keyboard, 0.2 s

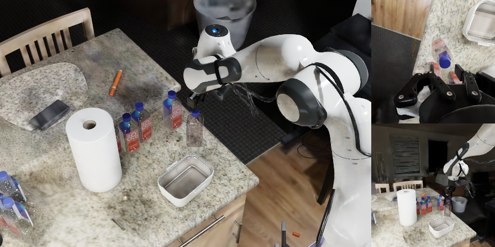R 42 1158 1123, -14 99 9, -55 0 -83, 52. Camera 1365, 0 75 66, 100 0 0

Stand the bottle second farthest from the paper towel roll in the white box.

> a3 f14 s2
